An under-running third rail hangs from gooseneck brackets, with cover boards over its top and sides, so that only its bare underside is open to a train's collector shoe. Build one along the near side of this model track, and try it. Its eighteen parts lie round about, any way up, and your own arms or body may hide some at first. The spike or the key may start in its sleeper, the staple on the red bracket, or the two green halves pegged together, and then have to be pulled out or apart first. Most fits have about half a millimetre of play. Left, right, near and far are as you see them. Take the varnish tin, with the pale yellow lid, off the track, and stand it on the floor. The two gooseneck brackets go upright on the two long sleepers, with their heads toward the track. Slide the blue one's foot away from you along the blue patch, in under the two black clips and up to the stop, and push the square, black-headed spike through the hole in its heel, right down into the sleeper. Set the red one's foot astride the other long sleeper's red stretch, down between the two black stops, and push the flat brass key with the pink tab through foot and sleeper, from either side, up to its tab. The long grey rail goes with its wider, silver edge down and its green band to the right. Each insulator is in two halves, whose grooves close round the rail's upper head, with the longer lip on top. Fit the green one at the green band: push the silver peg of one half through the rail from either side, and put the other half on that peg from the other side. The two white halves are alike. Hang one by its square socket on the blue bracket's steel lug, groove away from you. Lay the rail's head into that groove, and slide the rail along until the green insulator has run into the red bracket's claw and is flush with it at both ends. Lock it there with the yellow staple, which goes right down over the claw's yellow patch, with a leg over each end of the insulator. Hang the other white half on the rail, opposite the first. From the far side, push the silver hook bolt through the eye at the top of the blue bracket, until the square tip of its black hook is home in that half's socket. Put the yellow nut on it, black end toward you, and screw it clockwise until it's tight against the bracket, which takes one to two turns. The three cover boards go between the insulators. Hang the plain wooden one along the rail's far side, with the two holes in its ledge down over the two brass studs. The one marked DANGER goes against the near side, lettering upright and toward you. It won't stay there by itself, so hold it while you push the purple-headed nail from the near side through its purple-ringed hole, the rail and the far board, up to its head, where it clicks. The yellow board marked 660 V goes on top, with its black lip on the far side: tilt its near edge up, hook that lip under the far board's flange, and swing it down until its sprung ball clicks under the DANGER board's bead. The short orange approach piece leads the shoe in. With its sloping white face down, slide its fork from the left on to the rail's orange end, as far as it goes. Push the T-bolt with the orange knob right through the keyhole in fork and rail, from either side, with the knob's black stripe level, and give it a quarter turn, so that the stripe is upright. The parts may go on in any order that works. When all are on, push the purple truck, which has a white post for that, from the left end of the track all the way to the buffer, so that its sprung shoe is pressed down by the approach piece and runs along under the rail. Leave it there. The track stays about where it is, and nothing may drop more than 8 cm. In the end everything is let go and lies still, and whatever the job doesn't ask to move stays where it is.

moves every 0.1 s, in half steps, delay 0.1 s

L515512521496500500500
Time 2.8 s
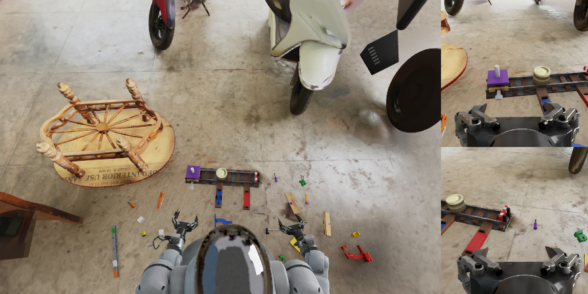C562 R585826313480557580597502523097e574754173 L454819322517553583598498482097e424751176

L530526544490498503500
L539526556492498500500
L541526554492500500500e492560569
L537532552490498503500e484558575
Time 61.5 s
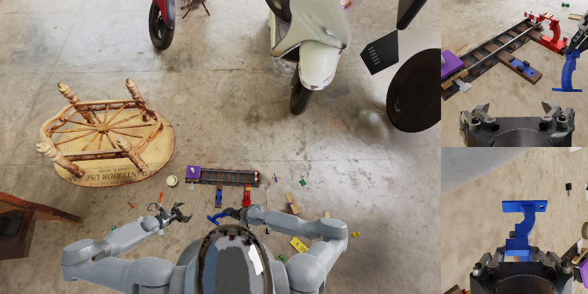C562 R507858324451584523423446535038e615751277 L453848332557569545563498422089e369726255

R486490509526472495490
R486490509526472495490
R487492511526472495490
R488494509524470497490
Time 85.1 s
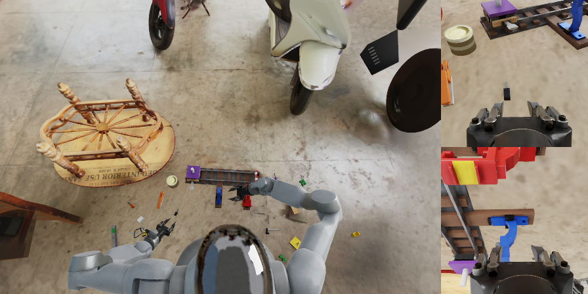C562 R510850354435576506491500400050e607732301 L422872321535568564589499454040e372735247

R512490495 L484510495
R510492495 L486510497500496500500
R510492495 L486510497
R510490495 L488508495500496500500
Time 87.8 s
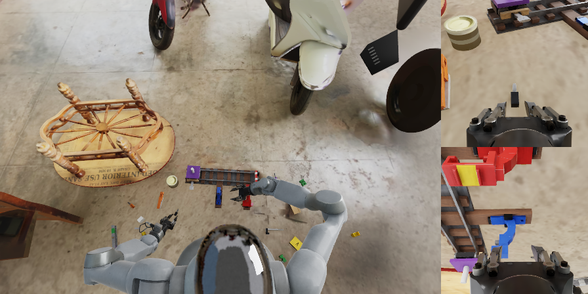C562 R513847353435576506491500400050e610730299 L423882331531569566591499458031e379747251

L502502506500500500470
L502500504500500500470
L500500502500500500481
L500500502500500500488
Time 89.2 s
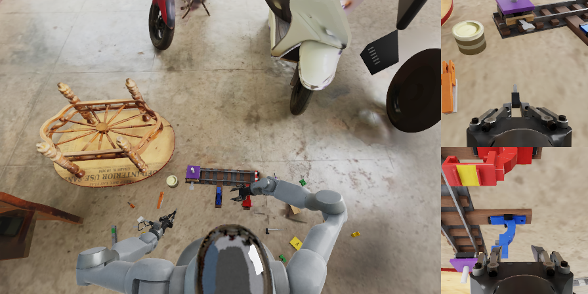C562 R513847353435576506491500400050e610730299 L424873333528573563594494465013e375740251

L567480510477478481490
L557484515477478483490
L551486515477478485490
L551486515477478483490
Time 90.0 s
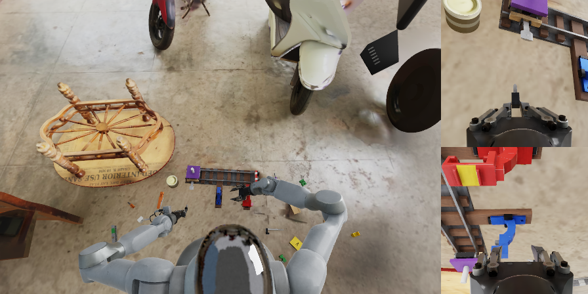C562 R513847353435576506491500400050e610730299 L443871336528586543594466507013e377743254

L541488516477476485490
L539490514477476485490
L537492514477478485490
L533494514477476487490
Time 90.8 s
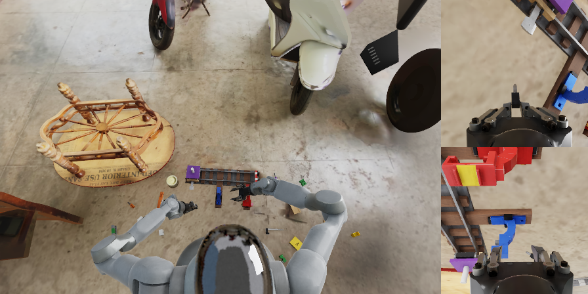C562 R513847353435576506491500400050e610730299 L459869339537591521574458552013e386752261

L533496512477476487490e529528511
L535496510475476485490
L531496510475476487490
L533494516477476487490
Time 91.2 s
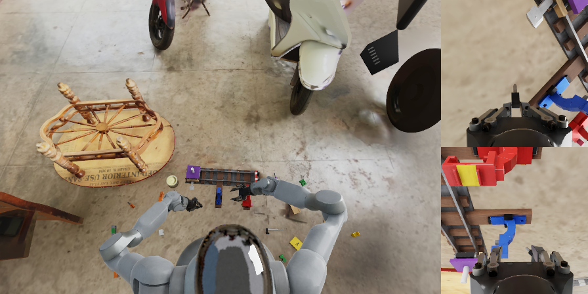C562 R513847353435576506491500400050e610730299 L467869340543589511560462571013e391757264

L535496512475476485490
L533496512475474485490
L533496514475474487490e548540497
L535496512475476487490e558546493
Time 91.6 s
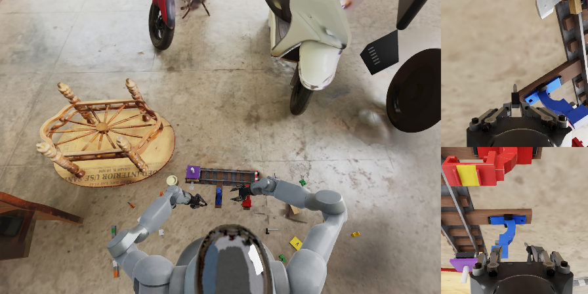C562 R513847353435576506491500400050e610730299 L474868342551586503542471586013e399762267

L543496512475474485490
L537498510475474485490
L539496512475476485490e560534501
L541496514475476487490e570538498
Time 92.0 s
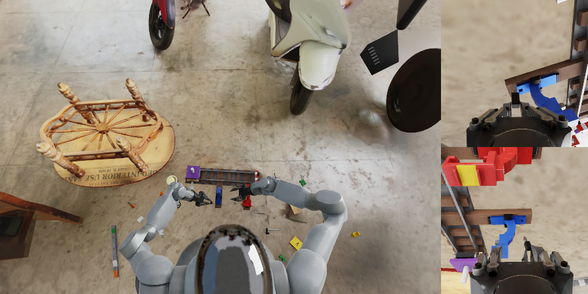C562 R513847353435576506491500400050e610730299 L483867343560580498524484596014e409769267

L543498512475476487490
L532502508479480489490
L524502509485484491490e550520499
L514502503492492494490e548520491
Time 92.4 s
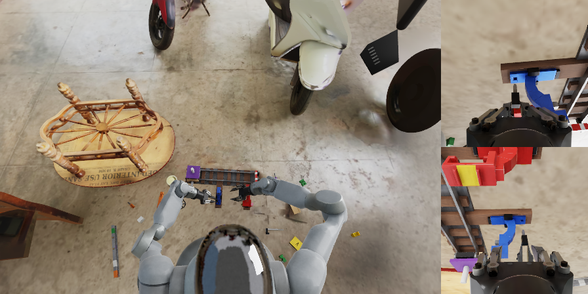C562 R513847353435576506491500400050e610730299 L491866345567574496509497600014e419774268

L508510500496496498490
L498518500
L500518500498498500490
L500516500e536512498
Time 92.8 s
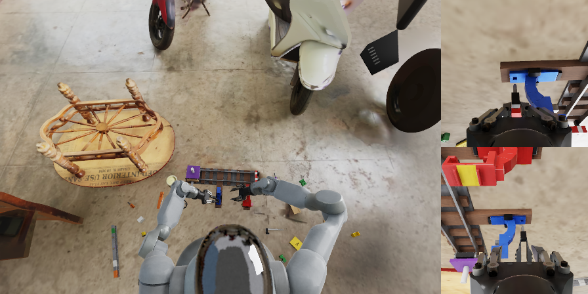C562 R513847353435576506491500400050e610730299 L493869345568573496507499600014e425776267

L500516500e540512496
L504512500
L498512498
L498506500
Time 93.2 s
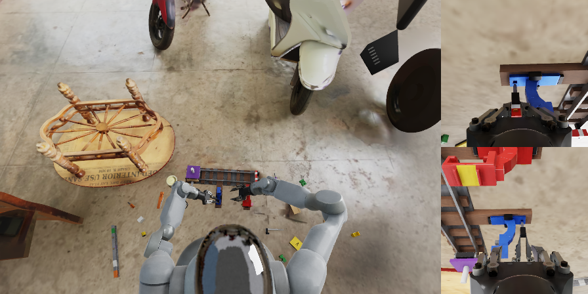C562 R513847353435576506491500400050e610730299 L493872345568573496507499600014e430777267

hold
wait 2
L498502500498500500490
hold
L498504498
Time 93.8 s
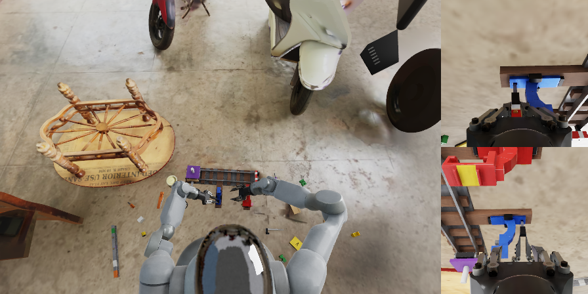C562 R513847353435576506491500400050e610730299 L493872345568573496507500600014e430777268

L500506498
L500506500
L500506500e514504497
L500506498e516504497
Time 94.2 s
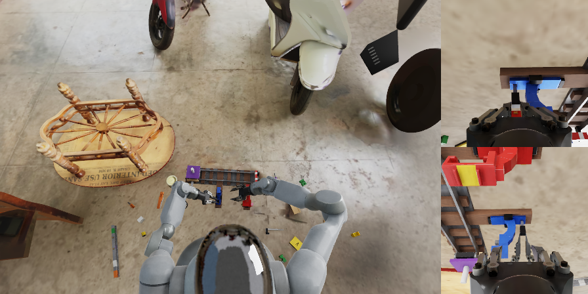C562 R513847353435576506491500400050e610730299 L493873345568573495507500600014e431777268

L500506498
L498508496
L500508498
L500508500
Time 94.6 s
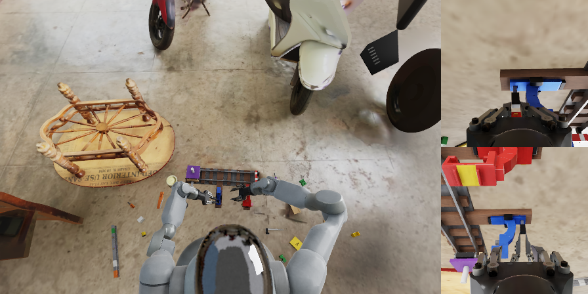C562 R513847353435576506491500400050e610730299 L493874345568573495507500600014e432778269

L498508500
L498512498
L500514498
L500510498
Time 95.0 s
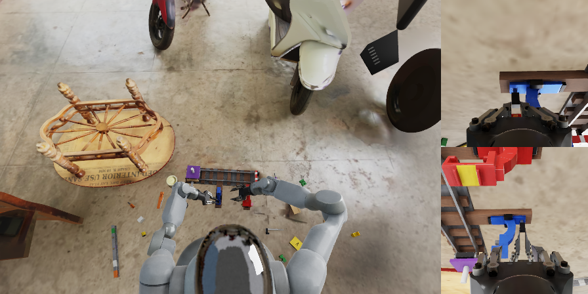C562 R513847353435576506491500400050e610730299 L493876345568573496507500600014e433777270

L498510498
L498512498
L498512498
L498508498
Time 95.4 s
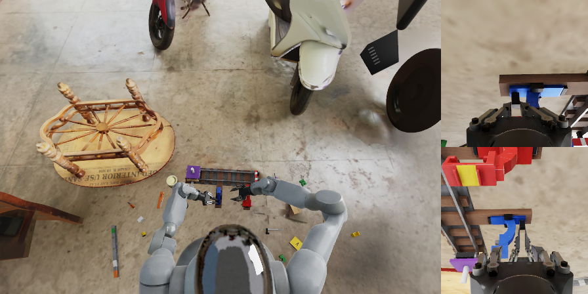C562 R513847353435576506491500400050e610730299 L493878345568573496507500600014e434777271

L498508496
L498508496
L498508496
L498508496
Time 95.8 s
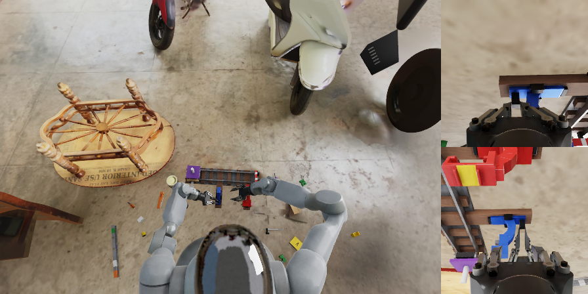C562 R513847353435576506491500400050e610730299 L493878345569573495507500600014e434777271

L498508496
L498508496
L498508496
L498508496
L498508496
L498508496
L498506498
L498506498
L498504498
L498504498
L498504498500500500514
L498504498500500500510
L498504498500500500508
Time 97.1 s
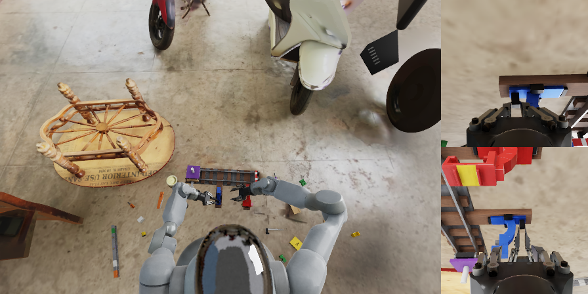C562 R513847353435576506491500400050e610730299 L493878345569573495507500600022e434777271

hold
hold
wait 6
L464472500500500502500
L430446500500502504500
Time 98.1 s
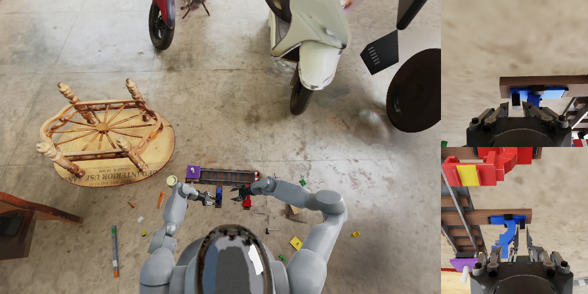C562 R513847353435576506491500400050e610730299 L491877344569573494508501600023e432777270

L414458499507504510500
L427482492509508514500
L435498477507510516500
L459498488505506510500
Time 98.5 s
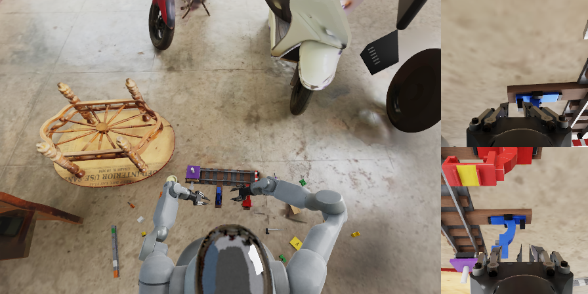C562 R513847353435576506491500400050e610730299 L474871343562579495512497599023e423776264

L457498486505508512528
L443498481507510516528
L427498478507510518519
L457498486505506510500
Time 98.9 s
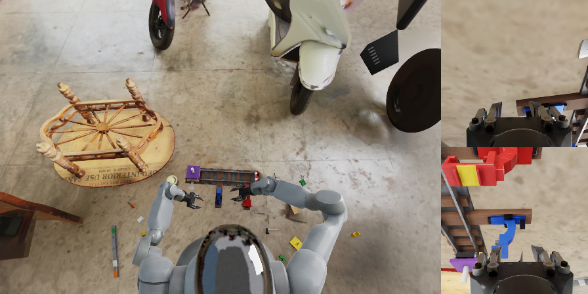C562 R513847353435576506491500400050e610730299 L462871340553585495518494598050e417775260

L461498488505506510500
L443500481507510514500
L427500478507512518500
L459498488505506512500
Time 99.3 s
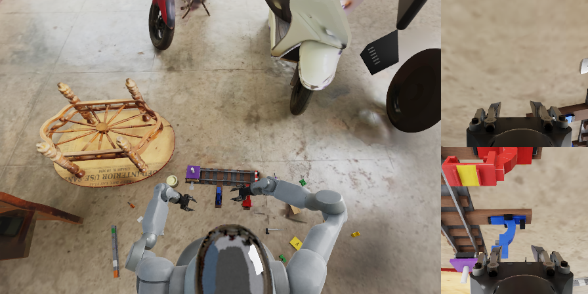C562 R513847353435576506491500400050e610730299 L451871337544590495525493597050e411773256

L461498488505506510500
L443500481507510514500e453476480
L425500478507510520500e443470477
L459498486505506512500
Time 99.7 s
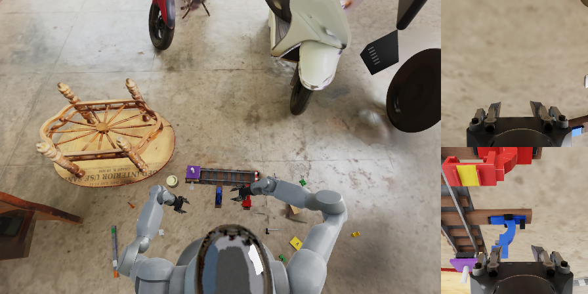C562 R513847353435576506491500400050e610730299 L439871334535594497531491595050e404770252

L465498486505508510500
L443500481507510514500
L427500478507512518500
L459498486505506512500
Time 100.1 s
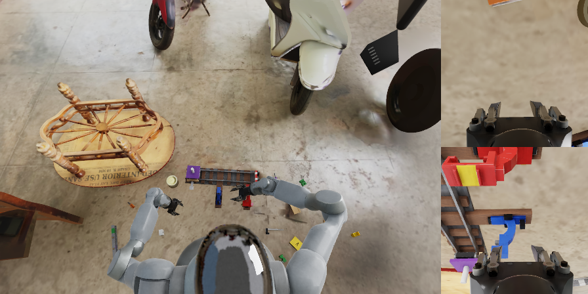C562 R513847353435576506491500400050e610730299 L428871331526597499538491592050e397766249

L461496488505506510500e469476486
L445498483507510514500e463470480
L423500476507512520500
L461500484505508510500
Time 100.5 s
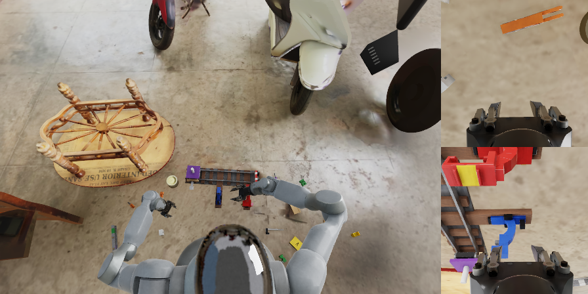C562 R513847353435576506491500400050e610730299 L417870329516599503544491589050e391761245

L463498484505506510500
L443498483507508516500
L429498478507510518500
L459498488505506510500
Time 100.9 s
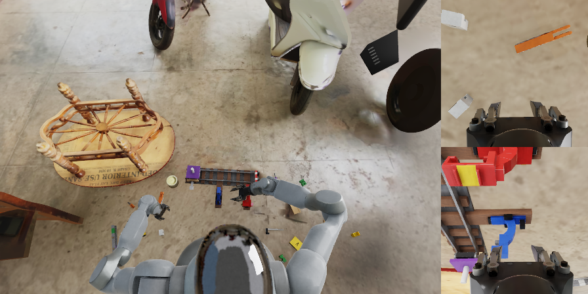C562 R513847353435576506491500400050e610730299 L406870326506600506550491586050e386757240

L459498486505506510500
L443498485507510514500
L427498476507510518500
L459498486505506512500
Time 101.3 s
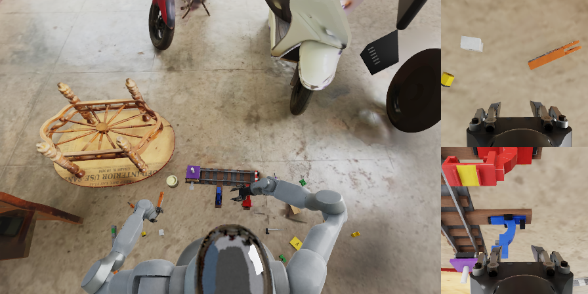C562 R513847353435576506491500400050e610730299 L395869323498599511556493583050e382752237

L459498486503506512500
L445498485507510514500
L433500478505510516500
L459500482503506510500
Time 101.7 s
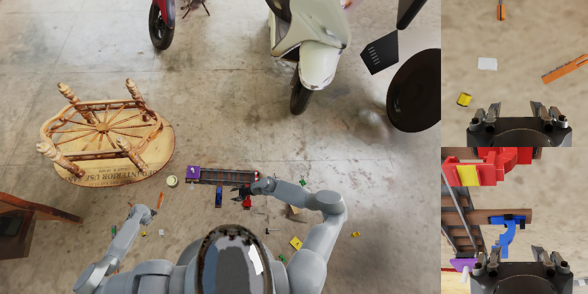C562 R513847353435576506491500400050e610730299 L384869320489598514561496579050e379747233

L467498490504504508500e495490484
L467498488504504508500e495492482
L467498490502504508500
L474498493502504506500
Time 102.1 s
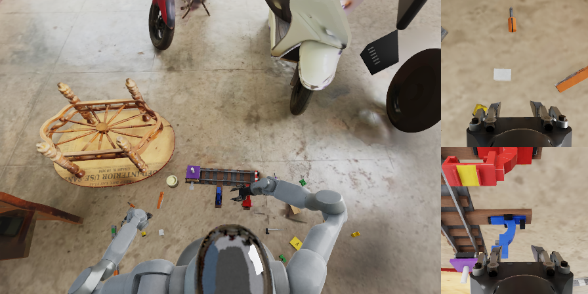C562 R513847353435576506491500400050e610730299 L378869318484597517564497577050e377744231

L478498495502502506500
L480500493
L484500495502502504500
L482498495
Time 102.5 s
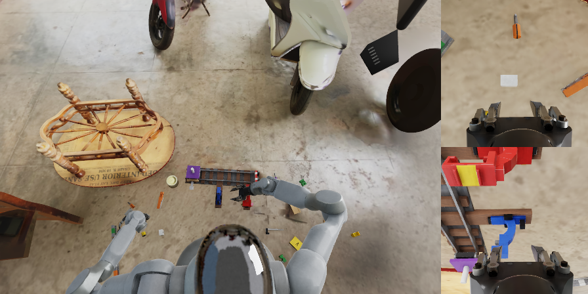C562 R513847353435576506491500400050e610730299 L374868317481596519565498576050e376743230

L484498495500502504500
L484498497
L492500496
L494500496
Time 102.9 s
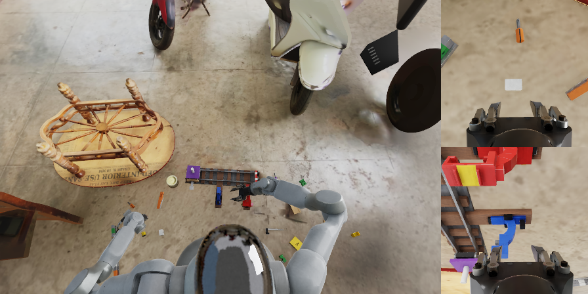C562 R513847353435576506491500400050e610730299 L372868317480596519566499575050e375742230

hold
hold
L486520509
L477538519502500502500
L477542517
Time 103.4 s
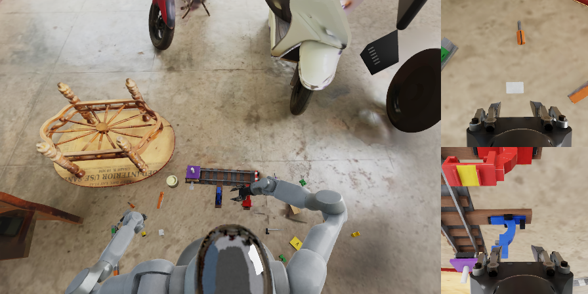C562 R513847353435576506491500400050e610730299 L369871319479596521566498575050e376744231

L480534509
L486526509
L492524504
L498522502
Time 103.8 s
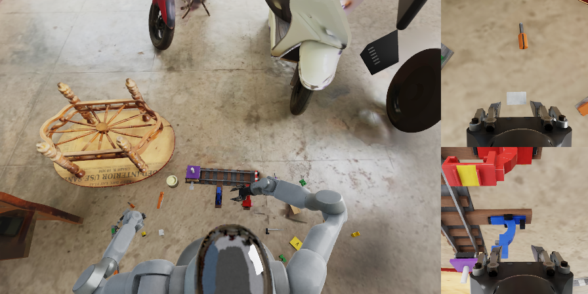C562 R513847353435576506491500400050e610730299 L366877321479596520566499575050e379748233

L496518502
L498516504
L498516502
L500514502
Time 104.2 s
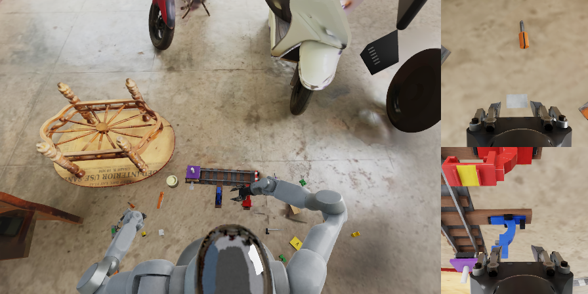C562 R513847353435576506491500400050e610730299 L365881322479596520566499575050e381750235

L500510500
L500508502
L502506500500500500460
L502502500500500500460
